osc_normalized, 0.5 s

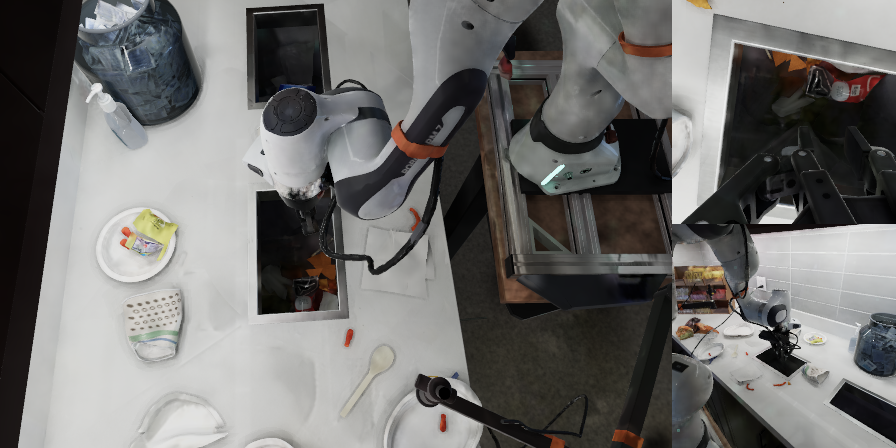R 488 156 50, 0 0 -100, -25 97 0, 30. Camera 431 499 904, 0 -36 -93, -100 0 0

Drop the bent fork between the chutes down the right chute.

[-0.170, 0.407, 0.037, 0.072, -0.106, 0.248, 0.32]
